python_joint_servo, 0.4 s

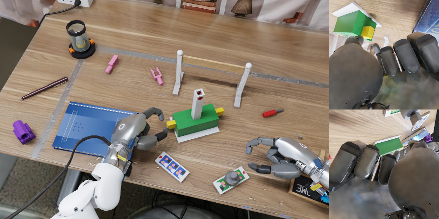R joints -58 -58 -32 -89 -4 40 6, 406 -99 90, -17 80 -57, -97 -23 -3, 26, tips -43 -147 234, -40 -178 233, -11 -138 135, 9 -142 131, 21 -151 119. L joints 81 41 20 -117 20 15 23, 469 153 70, 44 -63 -64, 83 55 3, 27, tips -53 152 228, -50 187 228, -18 148 133, 0 151 127, 13 162 117. Camera 28 57 903, 51 11 -86, 20 -98 0
right.servo_j([-1.015, -1.006, -0.559, -1.558, -0.063, 0.694, 0.100])
right.gripper.move(0.026)
right.move_thumb(-0.043, -0.147, 0.234)
right.move_index(-0.040, -0.178, 0.233)
right.move_middle(-0.011, -0.138, 0.135)
right.move_ring(0.009, -0.142, 0.131)
right.move_little(0.021, -0.151, 0.119)
left.servo_j([1.413, 0.708, 0.351, -2.034, 0.346, 0.260, 0.407])
left.gripper.move(0.027)
left.move_thumb(-0.053, 0.152, 0.228)
left.move_index(-0.050, 0.187, 0.228)
left.move_middle(-0.018, 0.148, 0.133)
left.move_ring(0.000, 0.151, 0.127)
left.move_little(0.013, 0.162, 0.117)

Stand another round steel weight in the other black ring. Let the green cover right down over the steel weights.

right.servo_j([-1.105, -1.024, -0.549, -1.538, -0.027, 0.763, 0.039])
right.gripper.move(0.029)
left.gripper.move(0.030)
left.move_thumb(-0.052, 0.153, 0.228)
left.move_index(-0.050, 0.187, 0.227)
